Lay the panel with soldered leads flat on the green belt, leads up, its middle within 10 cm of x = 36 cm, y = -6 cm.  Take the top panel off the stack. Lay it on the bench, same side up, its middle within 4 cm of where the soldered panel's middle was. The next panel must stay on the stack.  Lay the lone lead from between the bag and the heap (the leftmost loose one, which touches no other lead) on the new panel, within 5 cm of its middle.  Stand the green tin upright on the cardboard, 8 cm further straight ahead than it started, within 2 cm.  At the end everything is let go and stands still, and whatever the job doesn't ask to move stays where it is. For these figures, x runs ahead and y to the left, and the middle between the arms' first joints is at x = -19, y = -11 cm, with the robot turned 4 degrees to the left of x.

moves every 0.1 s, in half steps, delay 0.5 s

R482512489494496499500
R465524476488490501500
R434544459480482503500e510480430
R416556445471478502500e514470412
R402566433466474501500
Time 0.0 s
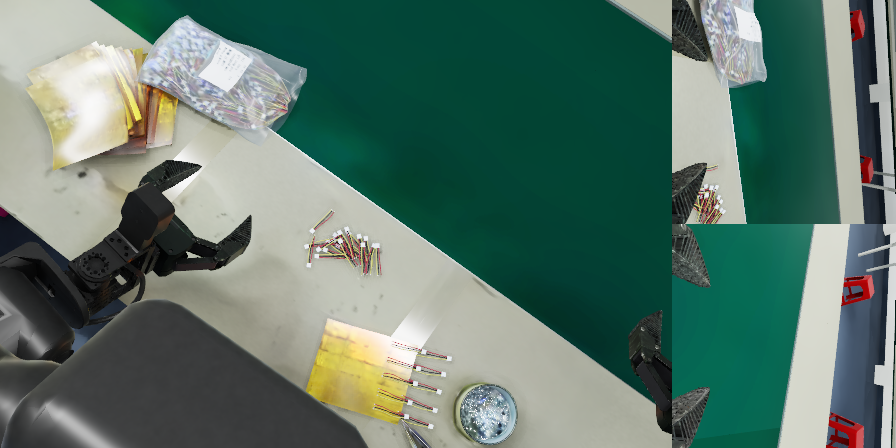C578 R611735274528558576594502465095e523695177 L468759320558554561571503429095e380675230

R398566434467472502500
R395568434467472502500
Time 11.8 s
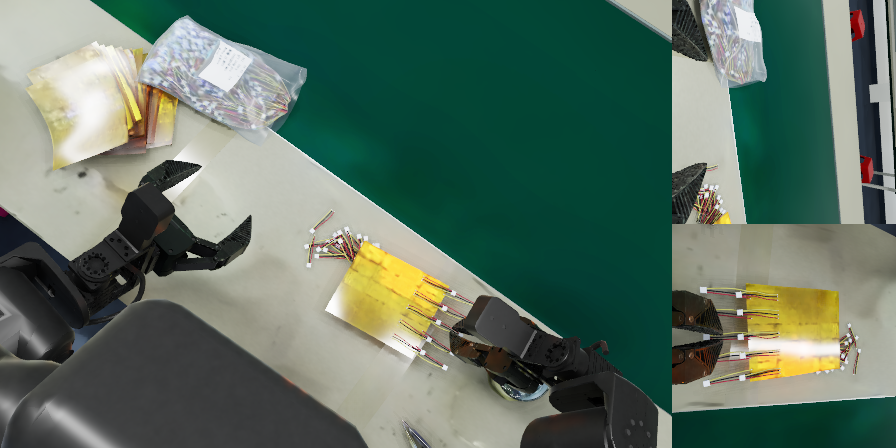C578 R545780274459587526556502583005e551687181 L468759320558554561571503429095e380675230

R539504616503540500496
R522524576501524502496
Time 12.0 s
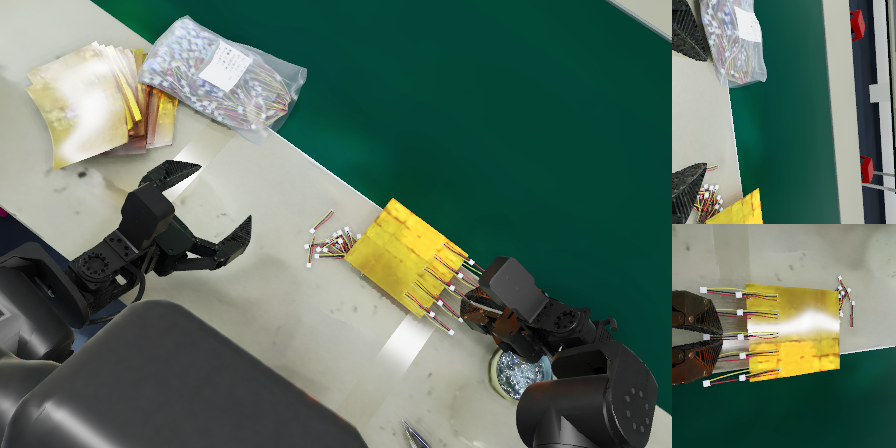C578 R552781289466588534572501570005e547689192 L468759320558554561571503429095e380675230

R506536545504506502496e513468570
R506534515e518474541
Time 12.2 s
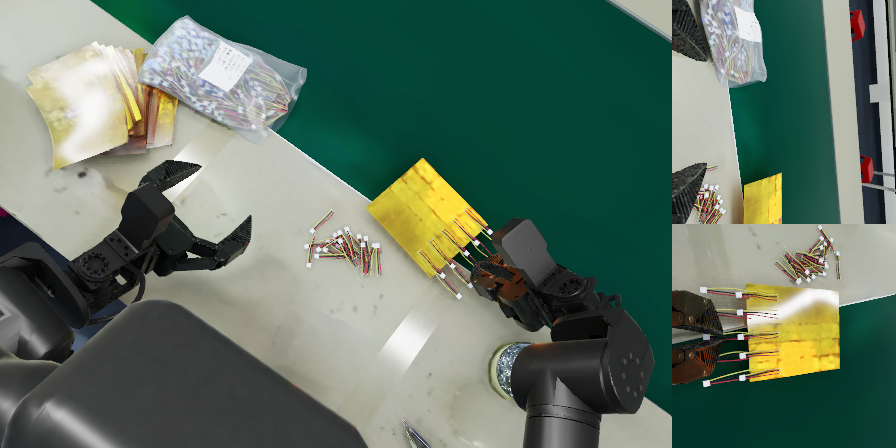C578 R557781301472587539582501557005e545690202 L468759320558554561571503429095e380675230

R514520505
R507512510
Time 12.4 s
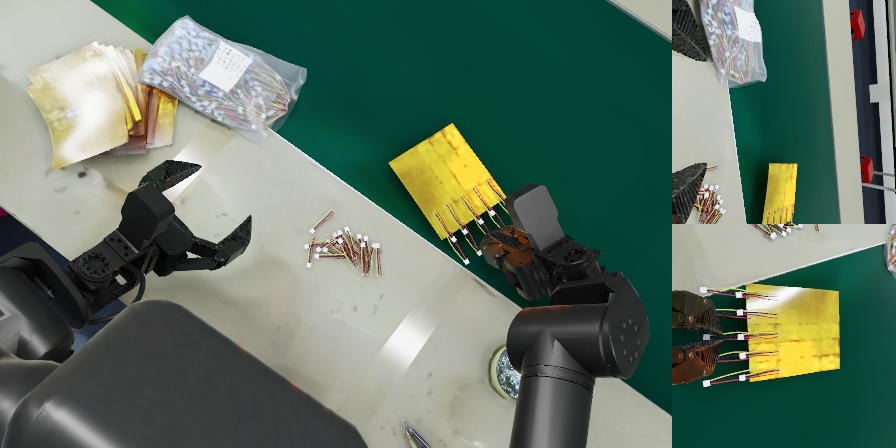C578 R561783311479588543590500544005e543688212 L468759320558554561571503429095e380675230

R500512510
R500504510
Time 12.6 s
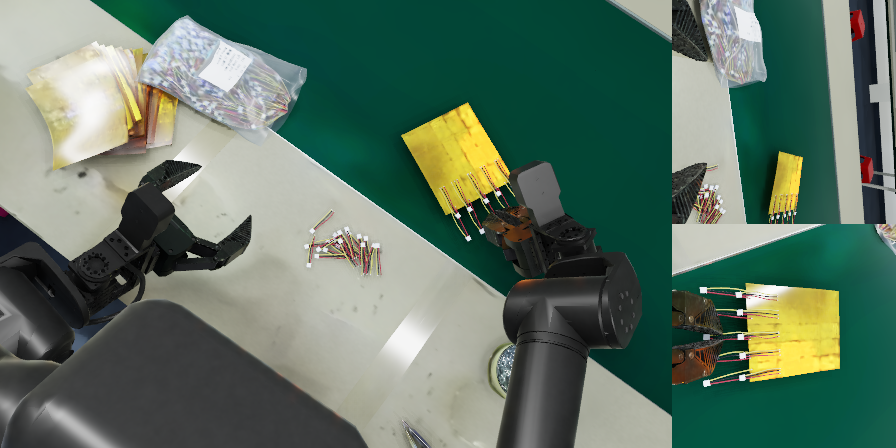C578 R560787316478587545591501542005e543686219 L468759320558554561571503429095e380675230

R502498509
R499498506
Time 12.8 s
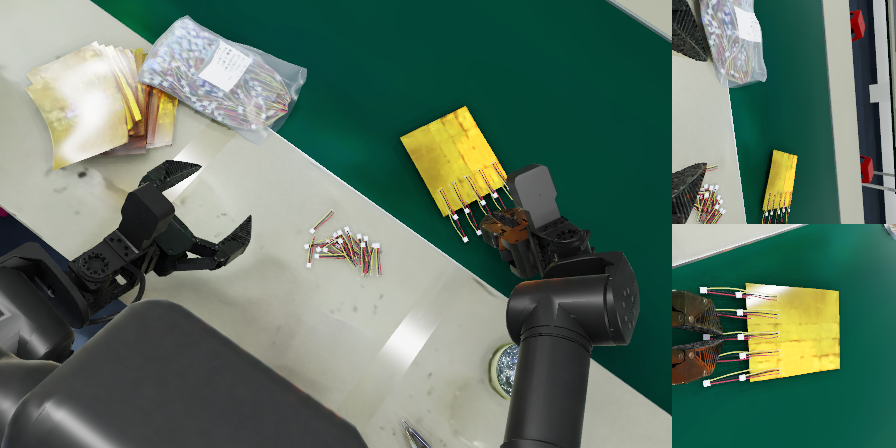C578 R562791315479587544591500542005e544684223 L468759320558554561571503429095e380675230

R500498503
R500498503
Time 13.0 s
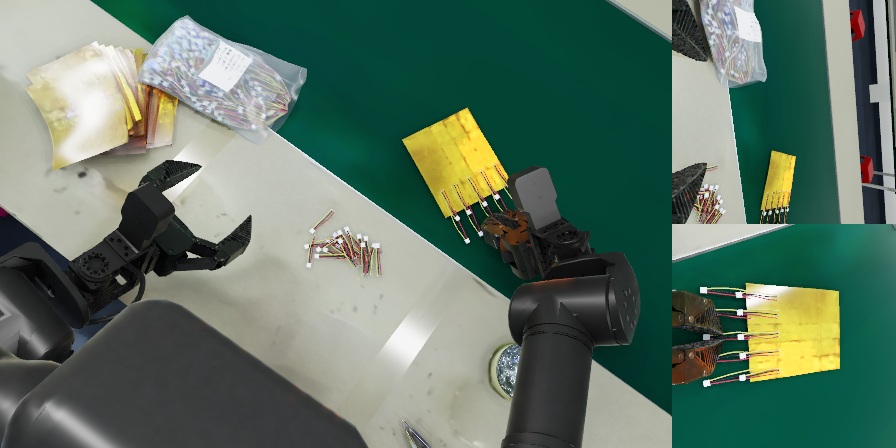C578 R562792315479587545591500542005e544683225 L468759320558554561571503429095e380675230

R500498503
R500498503
